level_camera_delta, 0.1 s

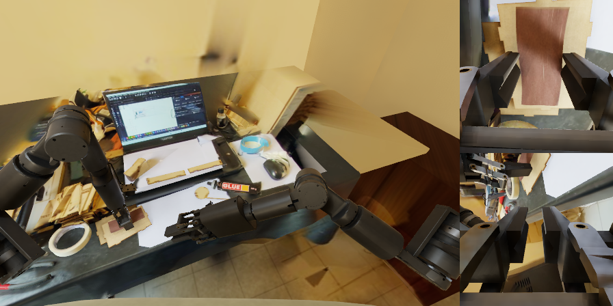R -132 508 276, -87 49 2, 49 87 -1, 13. L -298 568 356, 0 100 1, 55 1 -84, 40. Base. Camera 598, 1 66 75, 100 -1 0

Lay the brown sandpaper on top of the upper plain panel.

R500500500500500500501 L498502499500500500494 B500500500
